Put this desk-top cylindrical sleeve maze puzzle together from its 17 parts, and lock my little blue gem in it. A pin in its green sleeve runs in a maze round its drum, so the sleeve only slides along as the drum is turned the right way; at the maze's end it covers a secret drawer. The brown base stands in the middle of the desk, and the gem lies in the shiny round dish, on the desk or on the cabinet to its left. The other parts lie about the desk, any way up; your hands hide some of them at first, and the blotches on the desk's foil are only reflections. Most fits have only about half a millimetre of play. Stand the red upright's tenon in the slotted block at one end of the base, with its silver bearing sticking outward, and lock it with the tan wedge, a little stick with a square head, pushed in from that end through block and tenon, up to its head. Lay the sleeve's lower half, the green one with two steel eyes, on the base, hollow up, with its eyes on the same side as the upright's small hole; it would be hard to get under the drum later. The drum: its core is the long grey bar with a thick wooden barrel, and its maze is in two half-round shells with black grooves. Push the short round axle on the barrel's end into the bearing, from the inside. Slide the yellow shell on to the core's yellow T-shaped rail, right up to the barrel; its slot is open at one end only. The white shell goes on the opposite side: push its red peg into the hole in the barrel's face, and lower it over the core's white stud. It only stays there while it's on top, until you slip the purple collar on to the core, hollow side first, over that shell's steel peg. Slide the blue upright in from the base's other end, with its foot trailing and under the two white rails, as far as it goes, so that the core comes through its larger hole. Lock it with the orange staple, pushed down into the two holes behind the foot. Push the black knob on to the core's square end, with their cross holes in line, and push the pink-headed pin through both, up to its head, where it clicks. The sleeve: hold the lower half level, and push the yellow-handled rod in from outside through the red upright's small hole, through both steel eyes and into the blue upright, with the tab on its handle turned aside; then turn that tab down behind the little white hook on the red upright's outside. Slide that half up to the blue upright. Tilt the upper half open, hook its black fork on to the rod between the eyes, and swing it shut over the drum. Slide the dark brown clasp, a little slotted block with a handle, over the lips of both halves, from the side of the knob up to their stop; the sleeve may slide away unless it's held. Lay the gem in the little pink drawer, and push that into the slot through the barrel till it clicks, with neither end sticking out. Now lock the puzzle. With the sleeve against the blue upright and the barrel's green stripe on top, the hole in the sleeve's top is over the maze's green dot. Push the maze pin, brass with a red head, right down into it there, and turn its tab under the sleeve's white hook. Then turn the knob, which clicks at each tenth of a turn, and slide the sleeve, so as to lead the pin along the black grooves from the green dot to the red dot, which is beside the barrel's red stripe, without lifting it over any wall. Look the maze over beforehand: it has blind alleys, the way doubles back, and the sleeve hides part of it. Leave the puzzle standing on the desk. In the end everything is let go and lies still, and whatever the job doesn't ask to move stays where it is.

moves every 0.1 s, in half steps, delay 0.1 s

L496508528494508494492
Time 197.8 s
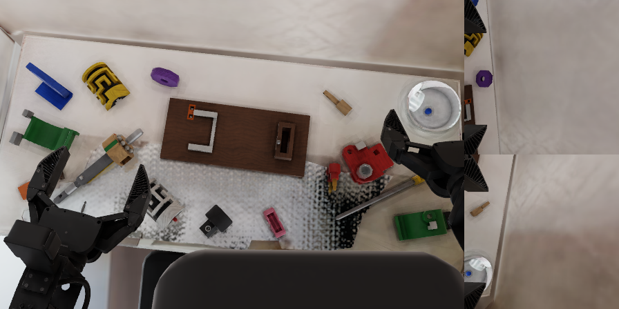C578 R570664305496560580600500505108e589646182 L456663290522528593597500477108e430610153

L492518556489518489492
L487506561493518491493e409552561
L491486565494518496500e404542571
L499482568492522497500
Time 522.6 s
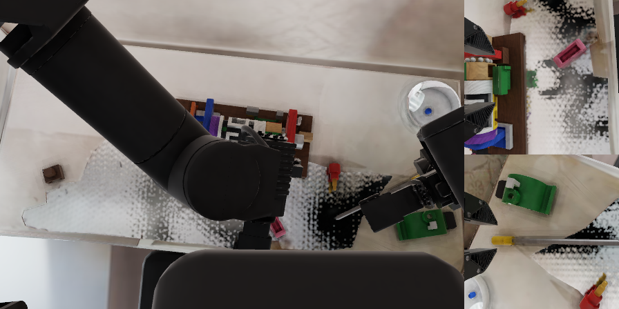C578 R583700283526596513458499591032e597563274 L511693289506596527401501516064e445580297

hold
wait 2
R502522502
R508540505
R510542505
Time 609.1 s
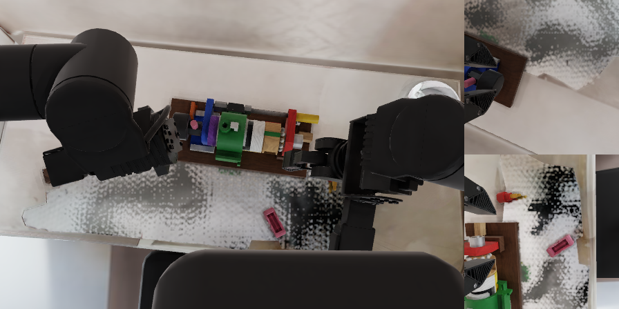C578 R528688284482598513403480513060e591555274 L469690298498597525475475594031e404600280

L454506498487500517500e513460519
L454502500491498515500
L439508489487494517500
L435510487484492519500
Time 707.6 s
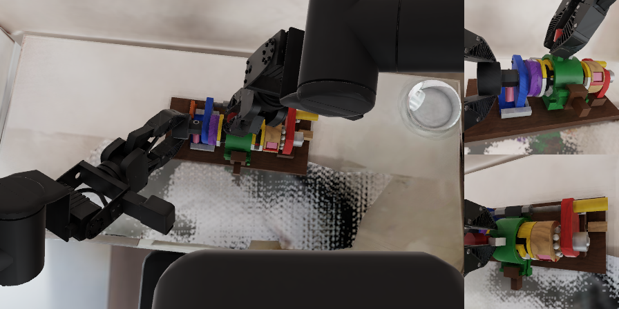C578 R499689303467594500488496401020e582583283 L476700307555552565493581442044e381612238

L500500500500500500530
L498500500500500500514
hold
hold
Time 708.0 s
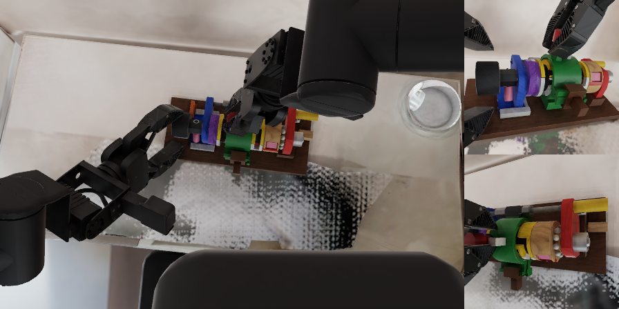C578 R499689303467594500488496401020e582583283 L476700307555552565493581442075e381612238

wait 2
L494500502486500501500
L492498503470500502500
L495488512468500503500
L501488512468500503500
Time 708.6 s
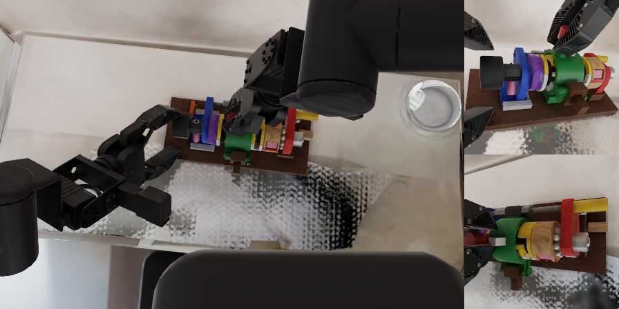C578 R499689303467594500488496401020e582583283 L475702306554562556492571430075e380609239

L503490508468500503500
L501490510470500504500
L501492510470500504500
L503492510468500503500
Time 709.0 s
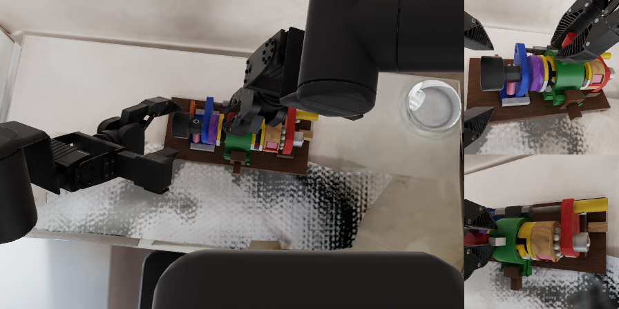C578 R499689303467594500488496401020e582583283 L475702305552578535489547413075e380607243

L501494512468500503500
L501492512470500504500
L499494512469498506500
L501494512467498505500
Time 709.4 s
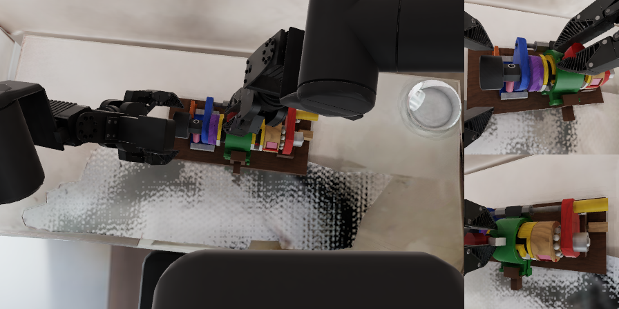C578 R499689303467594500488496401020e582583283 L475701304550585517488526404075e382608247

L503494512482500503460
L501496514498500500460
L500500504500500500460
L500500502500500500460
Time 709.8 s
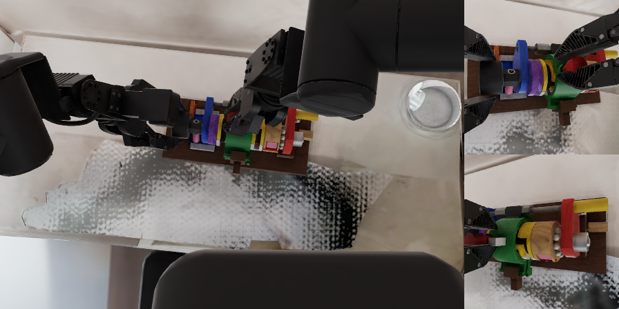C578 R498689303467594500488496401020e582583283 L475701306549587508488516402046e385610251

L500500500500500500460
L498500500500500500460
L500500500500500500460
hold
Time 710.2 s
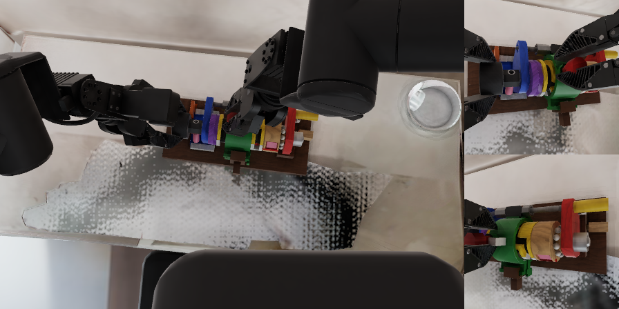C578 R498689303467594500488496401020e582583283 L475701306549587508488516402044e384609251

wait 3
L500500500512500499490
L500500502524500498490
L498500498528500496490
L500500498528500496490
L498502498528500496490
